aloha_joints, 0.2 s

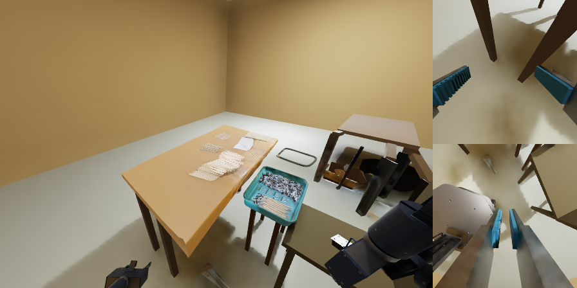R joints 165 -78 50 130 101 -136 -87, 328 -312 80, 12 5 -99, 34 -94 0, 11. L joints -100 -104 68 -36 40 -6 -13, 578 415 -420, 74 -1 -67, -2 -100 -1, 92. Torso joints 379. Base. Camera 141 -1 541, 90 0 -44, 0 -100 0
[-1.741, -1.814, 1.185, -0.621, 0.694, -0.102, -0.229, 1.00, 2.885, -1.368, 0.878, 2.266, 1.764, -2.367, -1.520, 0.12, 0.379, 0.000, 0.000, 0.000]

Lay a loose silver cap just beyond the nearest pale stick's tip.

[-1.741, -1.814, 1.186, -0.622, 0.694, -0.102, -0.229, 1.00, 2.885, -1.368, 0.878, 2.266, 1.764, -2.367, -1.520, 0.12, 0.379, 0.010, -0.003, 0.020]
